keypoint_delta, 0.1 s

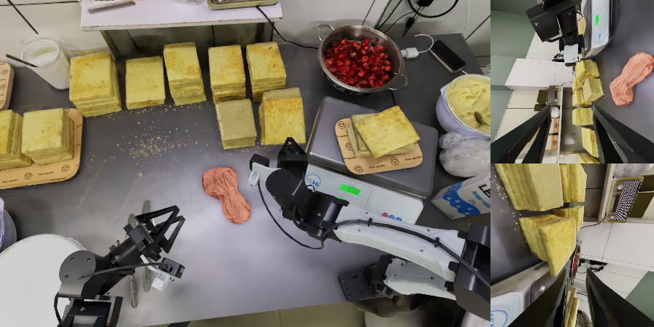R 121 614 288, 3 28 96, -4 -96 28, 28. L -141 576 100, 73 9 68, 1 99 -15, 60. Camera 798, 1 93 36, 100 -1 0

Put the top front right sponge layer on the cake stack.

R502527477512493508520453503 L500500500500504499500495500
